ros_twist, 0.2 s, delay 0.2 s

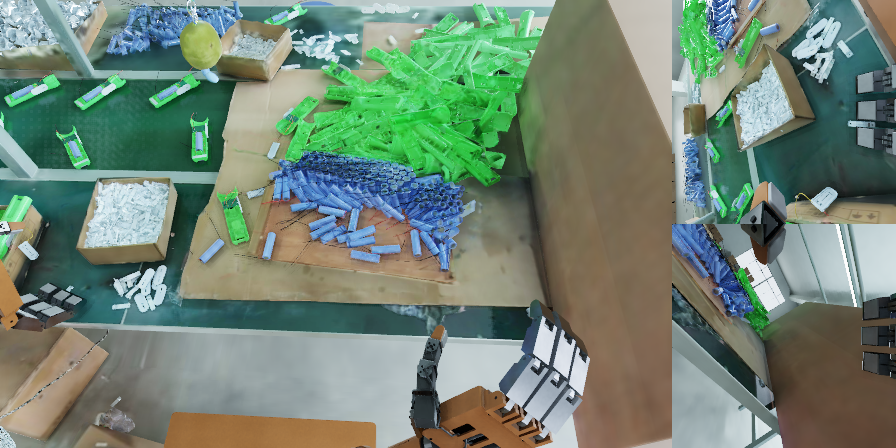R 327 -425 158, 94 3 -34, -3 100 0, 114, tips -129 -30 147, -226 -162 111, -204 -195 108, -176 -221 96. L 493 450 132, 94 -22 -25, -33 -65 -68, 114, tips -133 41 141, -208 171 111, -183 201 107, -152 224 99. Camera 65 -226 884, 56 5 -83, 5 -100 -3

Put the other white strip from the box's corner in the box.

right_twist: {linear: {x: 0.000, y: 0.000, z: 0.000}, angular: {x: 0.00, y: 0.00, z: 0.00}}
right_gripper: {position: 0.114}
right_thumb: {thumb_x: 0.000, thumb_y: 0.000, thumb_z: 0.000}
right_index: {index_x: 0.000, index_y: 0.000, index_z: 0.000}
right_middle: {middle_x: 0.000, middle_y: 0.000, middle_z: 0.000}
right_ring: {ring_x: 0.000, ring_y: 0.000, ring_z: 0.000}
left_twist: {linear: {x: 0.007, y: -0.003, z: -0.004}, angular: {x: -0.04, y: -0.04, z: -0.03}}
left_gripper: {position: 0.114}
left_thumb: {thumb_x: 0.000, thumb_y: 0.000, thumb_z: 0.000}
left_index: {index_x: 0.000, index_y: 0.000, index_z: 0.000}
left_middle: {middle_x: 0.000, middle_y: 0.000, middle_z: 0.000}
left_ring: {ring_x: 0.000, ring_y: 0.000, ring_z: 0.000}
